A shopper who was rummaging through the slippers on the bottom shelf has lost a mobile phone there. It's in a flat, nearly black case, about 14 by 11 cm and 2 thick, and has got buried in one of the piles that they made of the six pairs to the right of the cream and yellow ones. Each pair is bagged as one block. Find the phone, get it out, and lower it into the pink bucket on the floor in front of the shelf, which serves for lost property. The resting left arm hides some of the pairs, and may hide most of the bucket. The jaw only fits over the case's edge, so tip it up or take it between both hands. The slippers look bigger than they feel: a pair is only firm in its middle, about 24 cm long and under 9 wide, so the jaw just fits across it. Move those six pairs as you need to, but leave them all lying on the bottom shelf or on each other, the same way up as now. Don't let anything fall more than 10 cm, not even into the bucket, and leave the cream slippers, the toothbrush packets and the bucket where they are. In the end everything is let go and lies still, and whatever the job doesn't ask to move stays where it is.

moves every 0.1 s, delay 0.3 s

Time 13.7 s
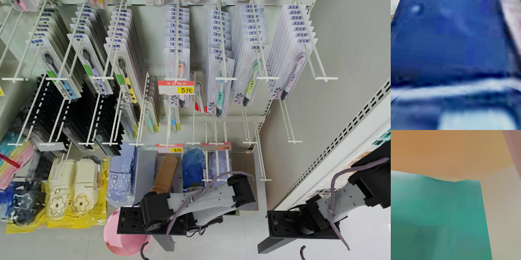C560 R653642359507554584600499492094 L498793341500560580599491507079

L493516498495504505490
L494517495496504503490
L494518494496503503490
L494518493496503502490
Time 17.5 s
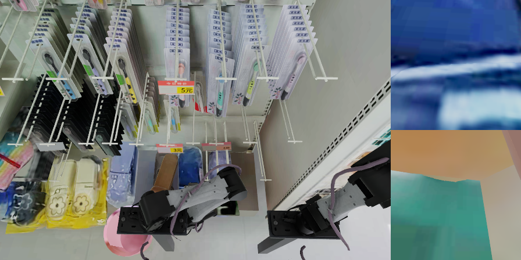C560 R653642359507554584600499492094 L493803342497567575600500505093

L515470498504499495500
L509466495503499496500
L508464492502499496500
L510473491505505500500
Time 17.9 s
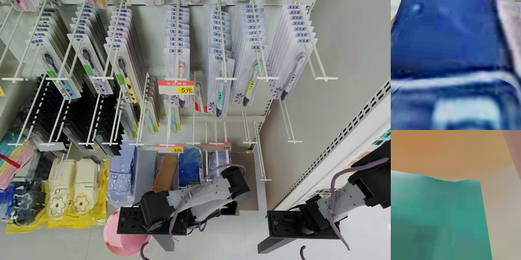C560 R653642359507554584600499492094 L495797343494564577600501506093

L512485489508512503500
L512494489510516508500
L508496490511518512500
L509499492511518515492
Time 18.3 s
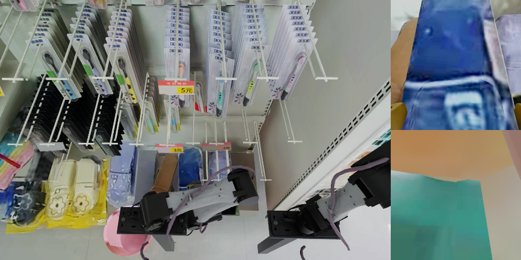C560 R653642359507554584600499492094 L496788339497562578600502502093

L513502494511519515492
L516503493511519515487
L515504493511520517491
L516504492511520517487
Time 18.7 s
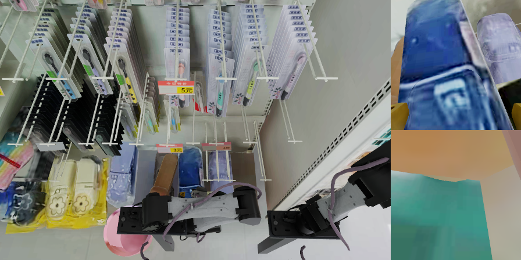C560 R653642359507554584600499492094 L499787336505556583598514484088

L515505491512520517491
L516506490512520517487
L517507489512520517491
L517508488512519518500
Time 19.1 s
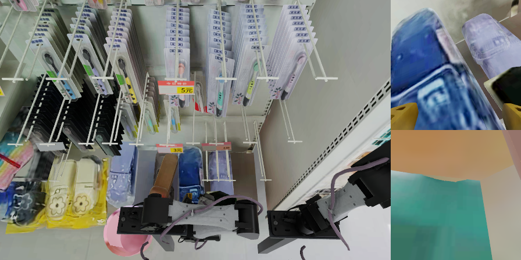C560 R653642359507554584600499492094 L503788333514549586589532467071

L518509487512519518500
L520511486512518518500
L520513485512518519500
L522517484511517519500
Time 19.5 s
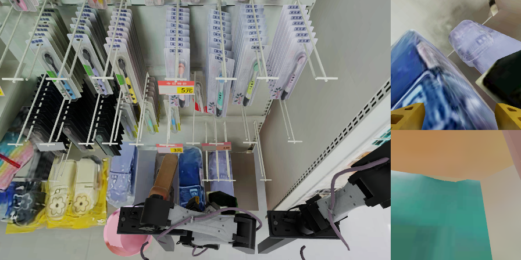C560 R653642359507554584600499492094 L508790329525543587573550454060

L522520483510517520500
L522525484509515521500
L520529484509514522500
L519530487508512522500
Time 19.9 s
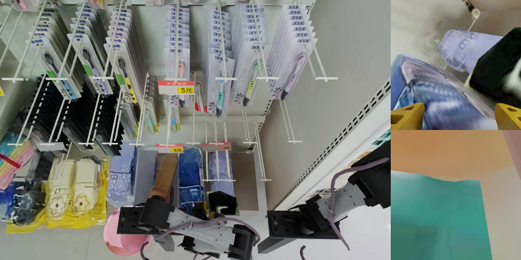C560 R653642359507554584600499492094 L514795324532540586552568449060

L516528490507510520500
L512522493505507516500
L511518494504506515500
L511516495503505515500
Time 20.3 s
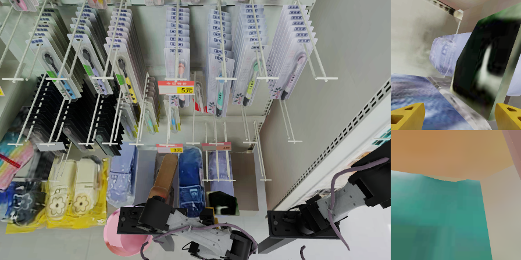C560 R653642359507554584600499492094 L520804320534540585527583451060

L511516496502504514500
L510514496501503511500
L508512498501502510500
L507511500501501510500
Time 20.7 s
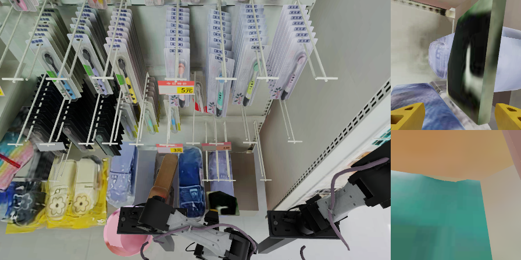C560 R653642359507554584600499492094 L522809320531540586509589455060

L507511501501500510500
L508511501500500510500
L508510501500500508500
L506508500499500505500
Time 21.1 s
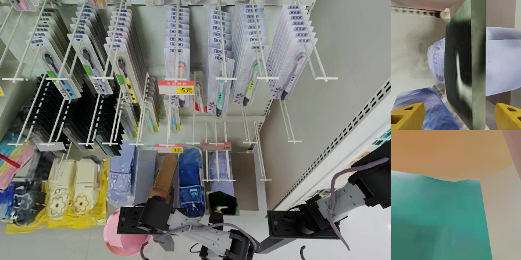C560 R653642359507554584600499492094 L525811319527541587497591458060

L504507499
L502506498
L502506498
L503506498
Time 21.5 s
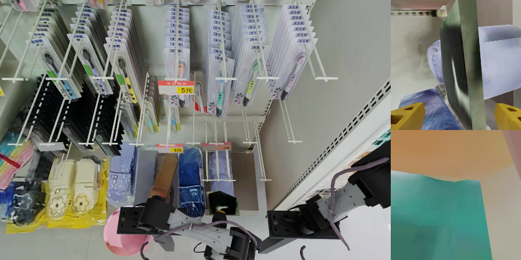C560 R653642359507554584600499492094 L526812320524541588490591460060

L503506498
L502505498
L499503499
L499502500
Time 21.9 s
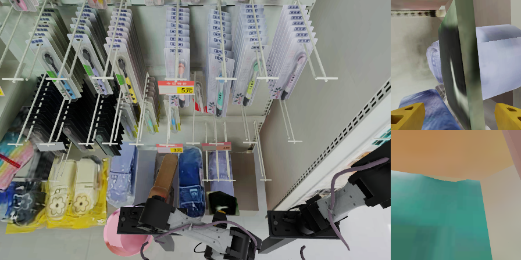C560 R653642359507554584600499492094 L527813320523542588489591459060

hold
hold
hold
hold
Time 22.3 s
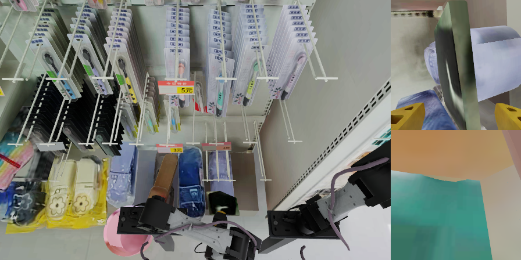C560 R653642359507554584600499492094 L526814320523543587489590459060

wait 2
L502502505500498500500
L504505511499496500500
L505507514499495501500
L504507514499495502500
L504507512499496502500
L504506511498497501500
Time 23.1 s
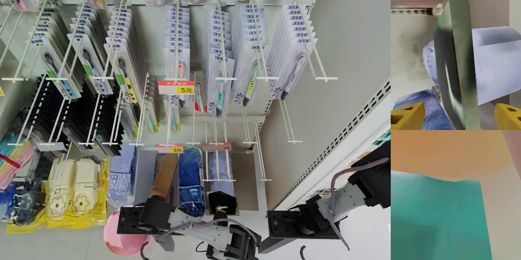C560 R653642359507554584600499492094 L527815322520543588491590458060

L504506510498497501500
L503506509499498502500
L503505506
L502503505499499502500
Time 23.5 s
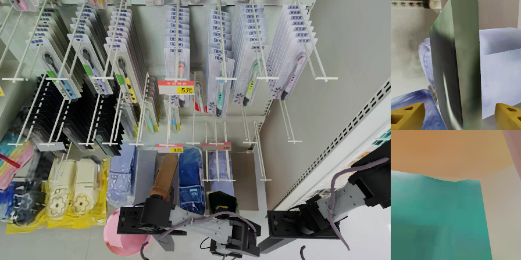C560 R653642359507554584600499492094 L529817326515545588494590456060

L501502503
L502501501
L502501500500500500460
L501500500500500500460
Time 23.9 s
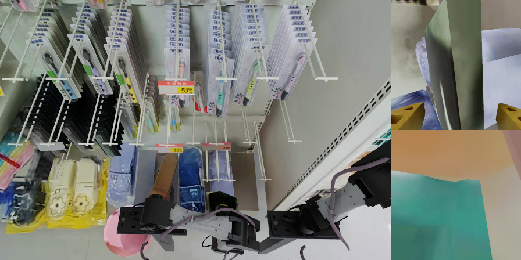C560 R653642359507554584600499492094 L529818328512546588493589455060

L501500500500500500461
L500503498498500500474
L500505497496500500476
L500506497495500500477
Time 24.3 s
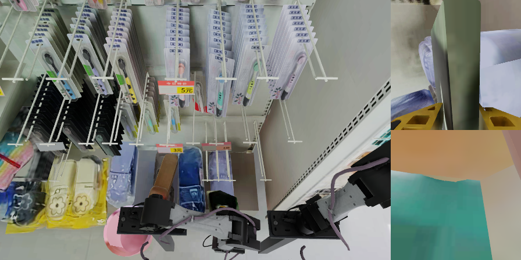C560 R653642359507554584600499492094 L530817329512543590494590458025

L500506497495500500477
L499501492497502500490
L498497487499504500490
L497490478502508498490
L498485470505512497490
L501480465505512496490
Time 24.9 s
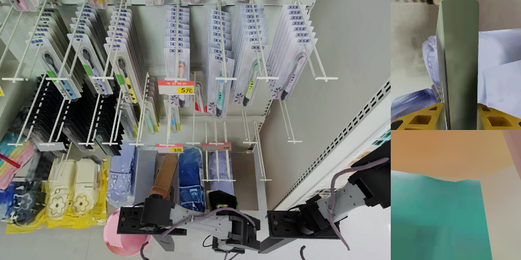C560 R653642359507554584600499492094 L530816329512541590493591459024

L505476463505510494490
L511464466500504492480
L516455469495500491482
L523438477494497491482
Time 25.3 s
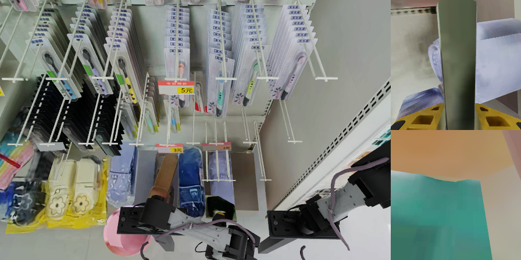C560 R653642359507554584600499492094 L526813321522538590485592465020

L529423483496497490482
L526415488498497492490
L518414492499498496490
L508416497500498497490
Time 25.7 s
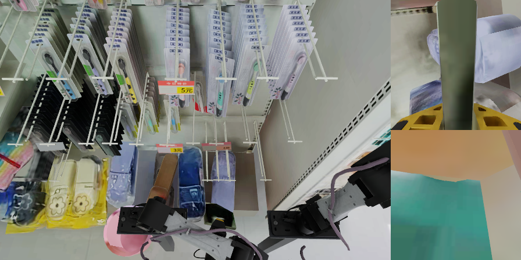C560 R653642359507554584600499492094 L525800311517549585483587453018

L502417500499499498490
L498418502499499498490
L496419503498499498490
L495420506498499498490
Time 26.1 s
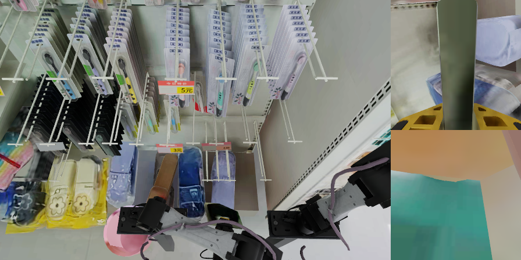C560 R653642359507554584600499492094 L526779308510557582483582445018

L494421508497499497490
L495423511497500497490
L496425513497500497490
L499426516497501496490
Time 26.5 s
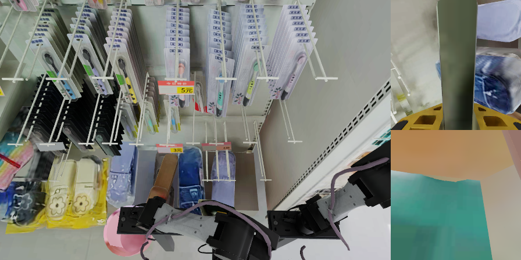C560 R653642359507554584600499492094 L520755307503566575484575436018

L499427518498502496490
L495427521498502496490
L491428522498503496490
L486430523498503495490
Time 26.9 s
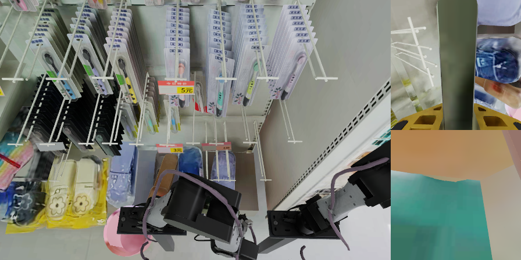C560 R653642359507554584600499492094 L516733309498575566488566425018

L483431522498504495490
L482432521498504493490
L483431519499504491490
L493450516502504492490
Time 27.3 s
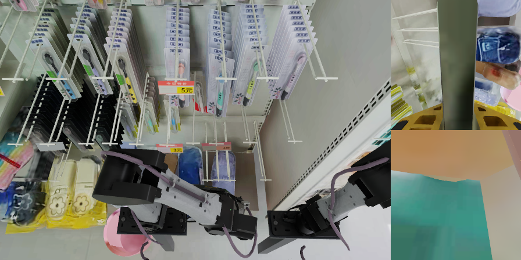C560 R653642359507554584600499492094 L508711313496583556492556417018

L503470513506505495490
L507483512508505497490
L506486512509503498490
L505486513510502498490
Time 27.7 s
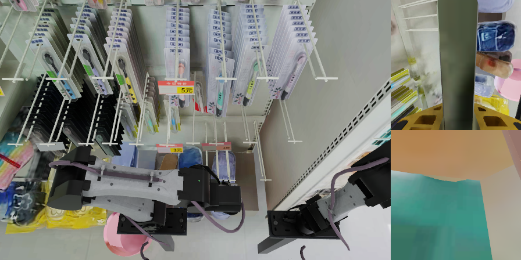C560 R653642359507554584600499492094 L500695316501588548495547412018

L506485514510501498490
L505485514510501498490
L504487513510501498490
L501491511508500499490
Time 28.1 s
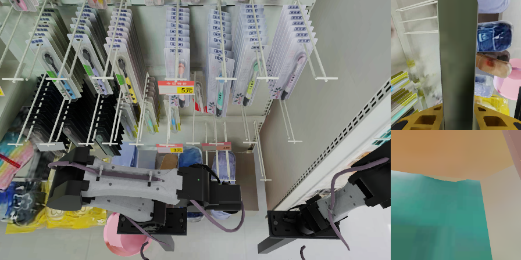C560 R653642359507554584600499492094 L501695315502589546493546412018

L501494508506500499490
L501495506504500499490
L501497503503499499490
L501498501
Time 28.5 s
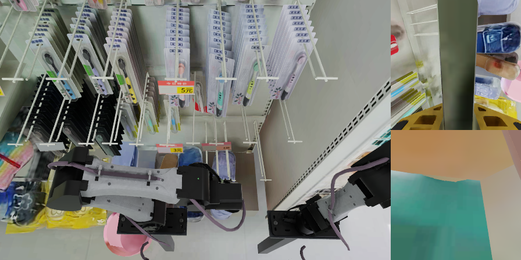C560 R653642359507554584600499492094 L502693318503586551492551414018

hold
hold
hold
hold
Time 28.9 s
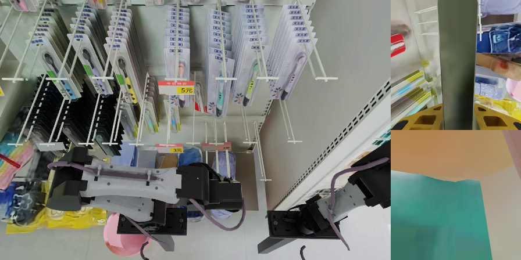C560 R653642359507554584600499492094 L502692319503584554492554416018

L484484501496500498490
L468467504493499497490
L454460503492499495490
L451464499492501495490
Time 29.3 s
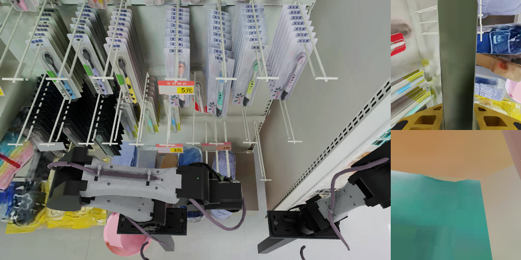C560 R653642359507554584600499492094 L501691319503584554494554416018

L454479495492503499490
L460489492493503502490
L474497491493506504490
L479501491494505504490
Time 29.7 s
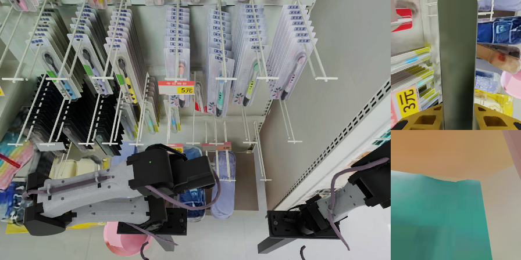C560 R653642359507554584600499492094 L485677322505586551506551414018

L479502491494504504490
L477502491494502505490
L480501490494503506490
L484501491493504506490
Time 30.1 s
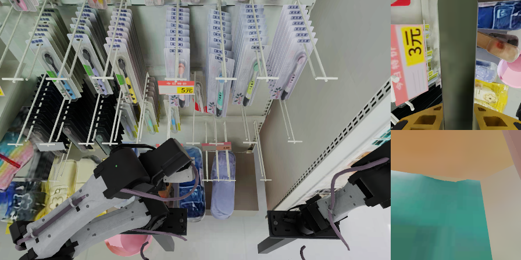C560 R653642359507554584600499492094 L471674321498587548513548413018

L485499491493502505490
L485498491493500505490
L486496493494500504490
L485497493493497502490
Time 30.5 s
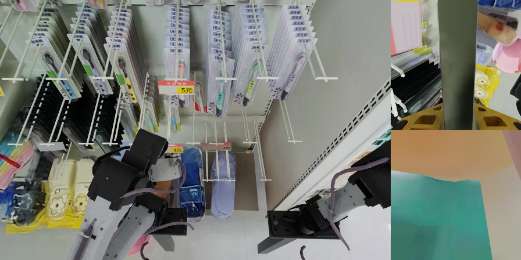C560 R653642359507554584600499492094 L462674319486589544520546414018

L484497494492496501490
L483502496491496499490
L481506498491494497490
L477515498492493494490
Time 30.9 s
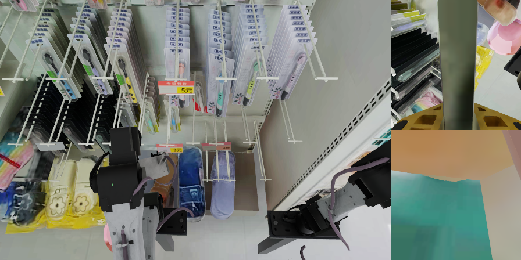C560 R653642359507554584600499492094 L453672315471589535533544416018

L475522498492492492490
L485522499494498492490
L488530498495499489490
L484534497497496488490
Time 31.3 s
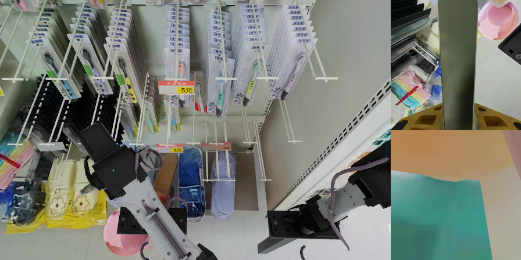C560 R653642359507554584600499492094 L442672312464591520550537421018

L481538496497494488490
L484542497497495486490
L485543497499495487490
L485545497500494487490
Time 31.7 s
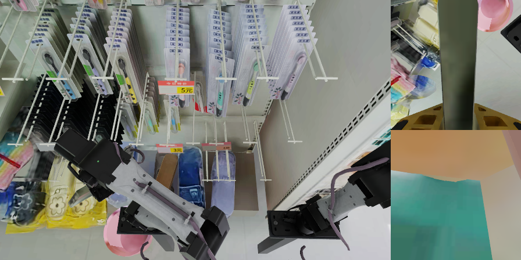C560 R653642359507554584600499492094 L433678309465593508561529426018

L494536499501496489490
L496537501502497489490
L494541501503495489490
L491546500504493489490
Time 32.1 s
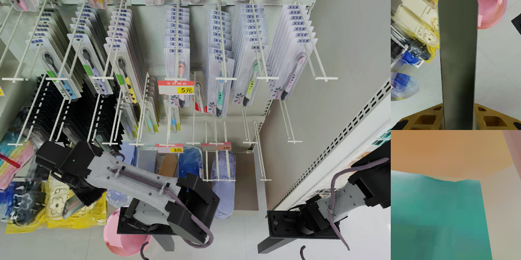C560 R653642359507554584600499492094 L424688307472596500571520432018

L501540501504495488490
L504541503505495488490
L500542506506494490490
L499550506506492489490
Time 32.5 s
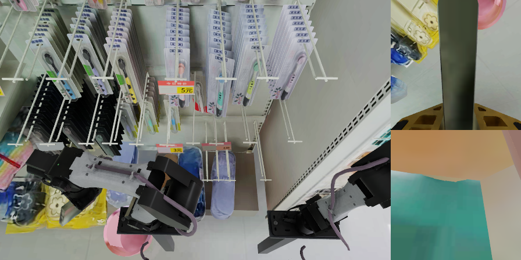C560 R653642359507554584600499492094 L417698306477597496576515437018

L507540505506493488490
L509540505506493489490
L506543506507492490490
L506551506507491489490
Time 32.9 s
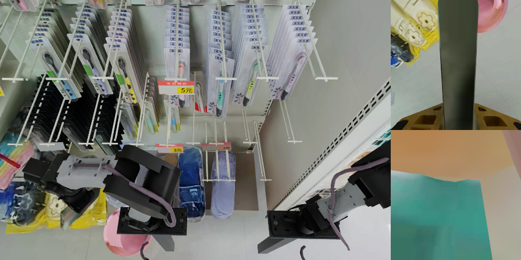C560 R653642359507554584600499492094 L412709306482598495581512443018

L514541505506493489490
L517540505506493489490
L515543506507492490490
L515550506507490489490
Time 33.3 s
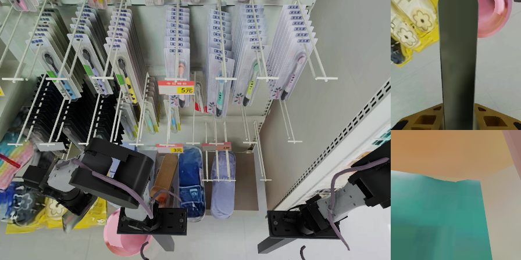C560 R653642359507554584600499492094 L407720306486599495586510450018

L521540505507492489490
L523539505507492490490
L522542506508491491490
L525549506508490489490
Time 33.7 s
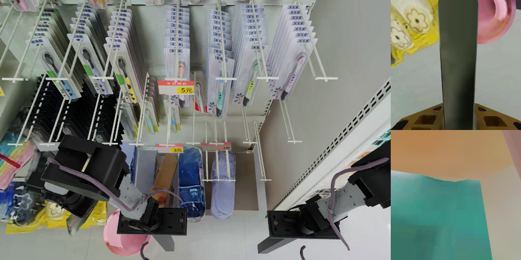C560 R653642359507554584600499492094 L405732307490599495590507457018

L529538504507492488490
L530537505507492489490
L527539506507491491490
L530546506507490490490
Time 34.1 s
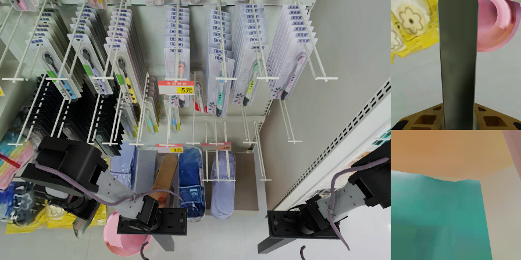C560 R653642359507554584600499492094 L405745307492600496593506465018

L533535505507493489490
L532534506507493491490
L529536507508492493490
L534544506508490491490
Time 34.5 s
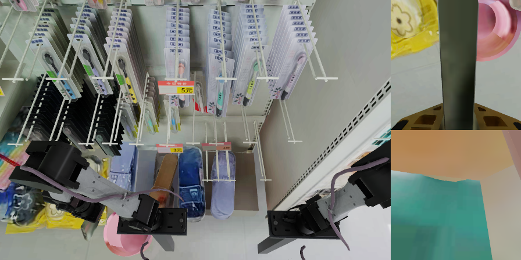C560 R653642359507554584600499492094 L406757308495600497596504473018

L535532505507492489490
L531531506508492491490
L524533509509492494490
L526538508509491494490
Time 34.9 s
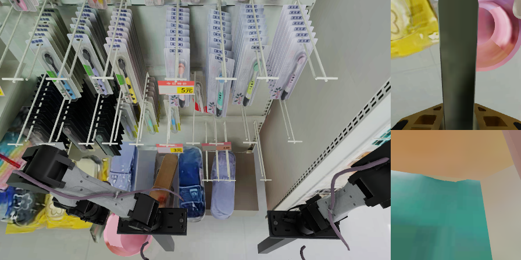C560 R653642359507554584600499492094 L410769307497600498598503481018

L531529506508492492490
L530524506507493492490
L525520507508494494490
L524519507508495494490
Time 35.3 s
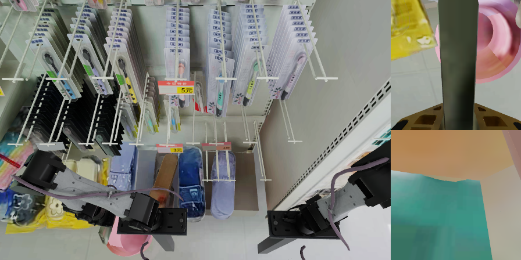C560 R653642359507554584600499492094 L412780308497600501599503488018

L527516507507496493490
L526513506507496493490
L524510506507497494490
L523508507507497494490
